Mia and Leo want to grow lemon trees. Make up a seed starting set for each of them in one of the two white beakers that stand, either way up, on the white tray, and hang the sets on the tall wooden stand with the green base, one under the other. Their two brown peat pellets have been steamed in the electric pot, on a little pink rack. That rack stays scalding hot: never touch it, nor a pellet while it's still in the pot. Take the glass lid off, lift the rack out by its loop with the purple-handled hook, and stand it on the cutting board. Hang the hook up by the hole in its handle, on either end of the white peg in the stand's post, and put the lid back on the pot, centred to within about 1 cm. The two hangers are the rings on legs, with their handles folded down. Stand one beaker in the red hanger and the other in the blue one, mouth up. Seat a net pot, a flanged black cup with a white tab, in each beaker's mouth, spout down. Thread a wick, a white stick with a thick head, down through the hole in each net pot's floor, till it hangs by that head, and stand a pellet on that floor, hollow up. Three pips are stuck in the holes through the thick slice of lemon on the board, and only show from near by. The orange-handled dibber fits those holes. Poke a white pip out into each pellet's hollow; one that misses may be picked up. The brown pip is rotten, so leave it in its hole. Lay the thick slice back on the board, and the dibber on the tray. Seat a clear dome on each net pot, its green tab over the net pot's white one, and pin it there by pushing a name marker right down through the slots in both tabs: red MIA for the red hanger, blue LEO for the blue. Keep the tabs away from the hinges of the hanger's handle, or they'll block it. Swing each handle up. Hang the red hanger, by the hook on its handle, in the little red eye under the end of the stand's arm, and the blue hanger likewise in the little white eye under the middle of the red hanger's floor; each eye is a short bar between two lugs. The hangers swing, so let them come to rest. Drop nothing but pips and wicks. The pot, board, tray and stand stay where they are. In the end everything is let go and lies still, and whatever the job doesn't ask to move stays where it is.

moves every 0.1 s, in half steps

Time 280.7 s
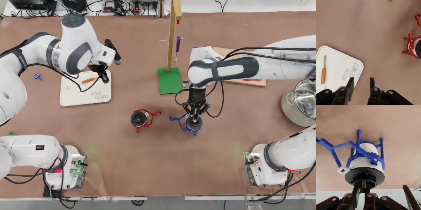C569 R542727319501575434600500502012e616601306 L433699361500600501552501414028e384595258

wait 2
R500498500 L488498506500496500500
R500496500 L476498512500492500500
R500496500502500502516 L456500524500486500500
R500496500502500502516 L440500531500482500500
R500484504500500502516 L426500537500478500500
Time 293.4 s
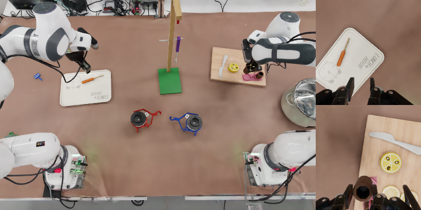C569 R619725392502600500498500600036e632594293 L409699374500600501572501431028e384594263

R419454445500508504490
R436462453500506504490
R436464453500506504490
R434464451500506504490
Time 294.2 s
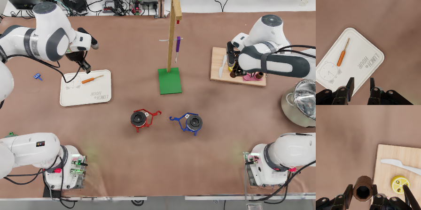C569 R597719382502600501503499600036e629593283 L409699374500600501572501431028e384594263

R424468449498506504490
R438472455498506504490
R434472455500506504490
R430472455500506502490
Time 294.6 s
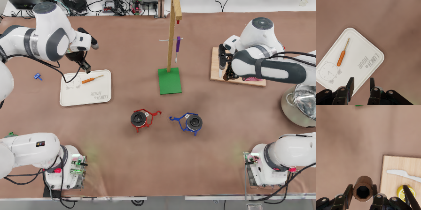C569 R587717377501600500505499600036e628593281 L409699374500600501572501431028e384594263

R422472451498506502490
R434472457498506502490
R432472459498506504490
R428470461498506504490
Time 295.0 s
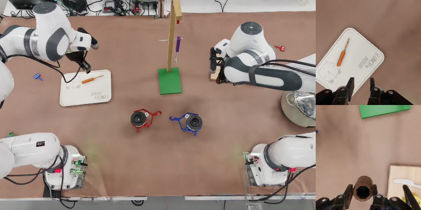C569 R575716370501600501507499600036e627593278 L409699374500600501572501431028e384594263

R418470457498506504490
R432472463498504504490
R428474463496504504490
R426476461496506502490
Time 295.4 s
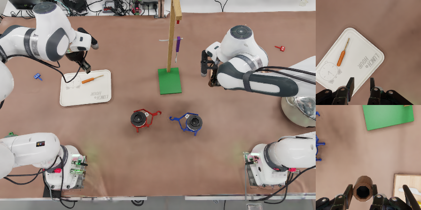C569 R565714365501600502509498600036e626593277 L409699374500600501572501431028e384594263

R416478459496508502490
R426482465496506502490
R422486465494504504490
R420488467494504504490
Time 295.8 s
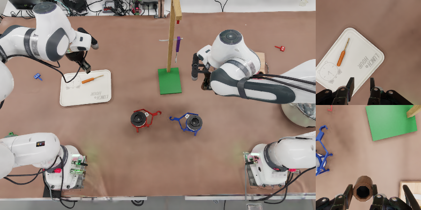C569 R554712360501600503512497599036e625593277 L409699374500600501572501431028e384594263

R410490465492506502490
R422492471492504502490
R420494471494504502490
R418494473494504500490
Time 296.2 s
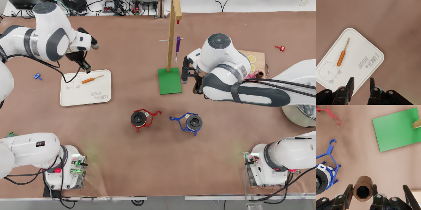C569 R543711354499600502515498599036e623594279 L409699374500600501572501431028e384594263

R412494469496504500490
R426494475
R422494475494502500490
R420494475494504498490
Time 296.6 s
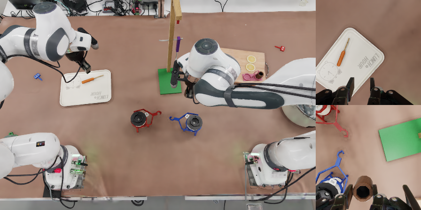C569 R532711349499600502517498599036e620594283 L409699374500600501572501431028e384594263

R412494471494504498490
R424496475494502498490
R420496475494502500490
R418496475496504500490
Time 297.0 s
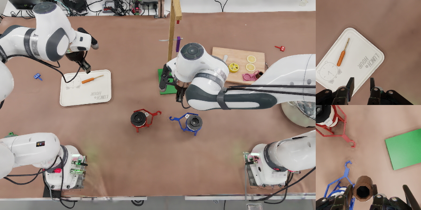C569 R521711344499600502519498598036e617596289 L409699374500600501572501431028e384594263

R410496471496504500490
R424496475
R420496473494504498490
R418496475494504498490
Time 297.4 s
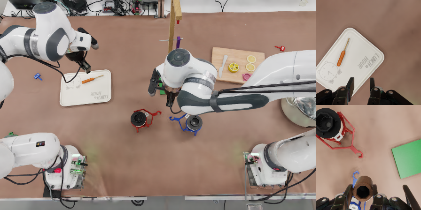C569 R510711339499600502521498598036e613598295 L409699374500600501572501431028e384594263

R408496471496504498490
R420496477
R418498475494504500490
R416498475494504500490
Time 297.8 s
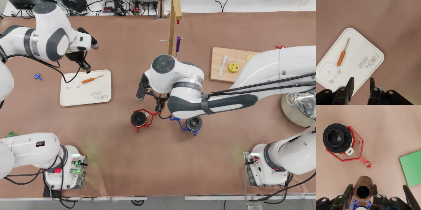C569 R499712333499600502523498597036e607602301 L409699374500600501572501431028e384594263

R410498475496504500490
R424498481
R420500481496504498490
R418502481496506498490
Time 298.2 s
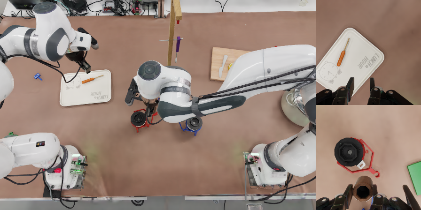C569 R489712329499600502525499597036e601606305 L409699374500600501572501431028e384594263

R412502479496506498490
R426500485
R434502489
R444504495
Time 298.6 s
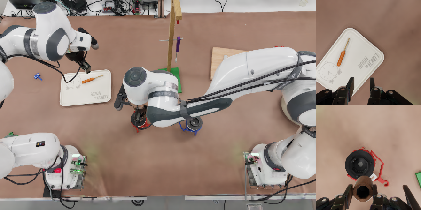C569 R478714323499600501527499596036e593612308 L409699374500600501572501431028e384594263

R450502500498504500490
R456502500
R464498504
R476500508
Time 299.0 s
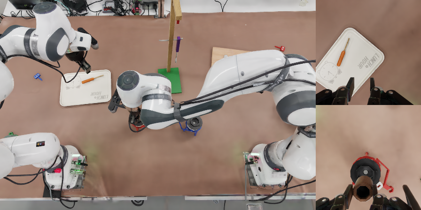C569 R472716321499600501528500596036e589616309 L409699374500600501572501431028e384594263

R484502510
R488506512
R490508512
R488508512
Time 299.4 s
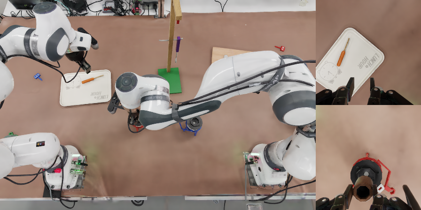C569 R472719321500600501528500596036e587617310 L409699374500600501572501431028e384594263

R488504512
R486498512
R486494512
R486490514
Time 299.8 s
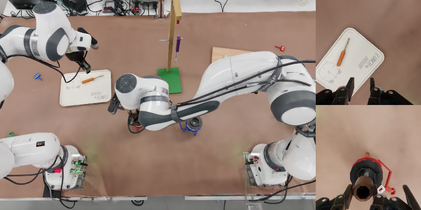C569 R472720321500600500528499596036e586618310 L409699374500600501572501431028e384594263

R486490514
R488490514
R490492510
R494496508
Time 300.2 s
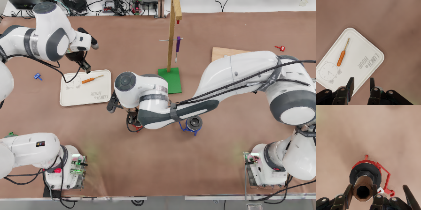C569 R470719322499600501529500596036e586619310 L409699374500600501572501431028e384594263

R498498504
hold
R504498500
R506498498
